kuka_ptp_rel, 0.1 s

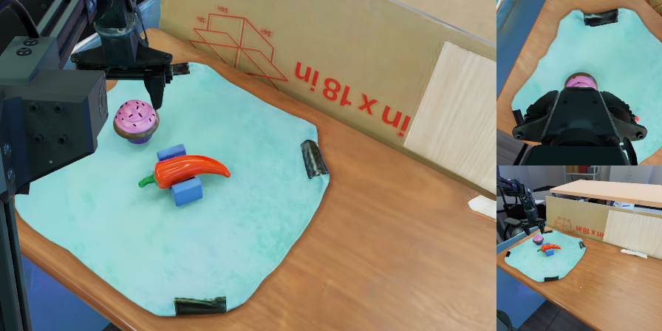R joints 36 28 -8 -2 70 -1, 319 225 68, -1 0 -100, 60 -80 0, 55. Camera 20 -157 576, 48 36 -80, 60 -80 0

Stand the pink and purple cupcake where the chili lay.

PTP_REL {A1 -0.42, A2 0.57, A3 0.43, A4 -0.02, A5 -0.92, A6 0.00}
GRIP(55.7)
